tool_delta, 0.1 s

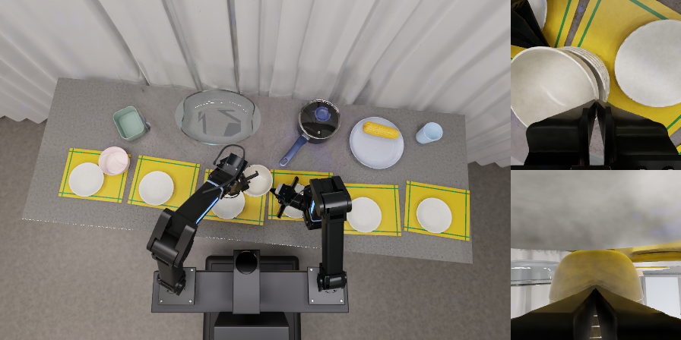R 71 1184 177, -81 41 41, -45 -1 -89, 0. L -40 1107 180, 24 97 8, -90 25 -37, 1. Camera 1238, 1 98 21, 100 -1 0

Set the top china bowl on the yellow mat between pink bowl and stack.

R500500501500500500500 L500499464500501499499
